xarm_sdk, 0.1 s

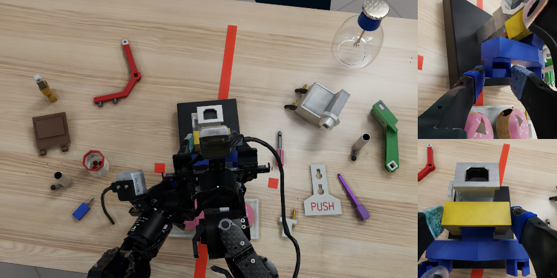R 326 2 125, 86 19 -48, 21 -98 0, 62. L 266 39 82, 88 -34 -32, -4 -73 69, 26. Camera 60 -25 895, 32 4 -95, 12 -99 0
right.set_servo_cartesian([326.2, 2.3, 125.2, -179.6, -61.6, 11.9])
right.set_gripper_position(576)
left.set_servo_cartesian([265.9, 39.4, 81.9, 114.7, -40.9, 51.9])
left.set_gripper_position(242)

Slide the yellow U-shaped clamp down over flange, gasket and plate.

right.set_servo_cartesian([326.9, 2.3, 126.9, -179.7, -62.0, 12.0])
right.set_gripper_position(704)
left.set_gripper_position(116)
